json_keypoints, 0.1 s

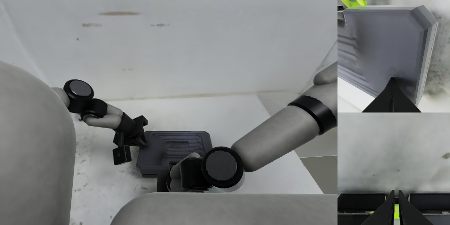R 242 41 50, 22 1 -97, -2 100 0, 5. L 370 140 86, 1 -51 -86, -1 86 -51, 0. Base. Camera 62 60 543, 70 1 -71, 1 -100 -1
{"right": {"points": [215.6, 40.7, 166.8, 242.5, 28.9, 49.8, 242.1, 54.0, 49.9]}, "left": {"points": [369.5, 200.6, 189.2, 370.3, 148.5, 80.7, 370.4, 131.3, 90.8]}, "base": [0.0, 0.0, 0.000]}

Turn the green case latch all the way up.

{"right": {"points": [218.9, 39.1, 169.2, 245.2, 25.8, 52.2, 244.8, 52.0, 52.0]}, "left": {"points": [368.1, 200.4, 186.1, 368.1, 149.4, 77.0, 368.3, 132.0, 86.9]}}
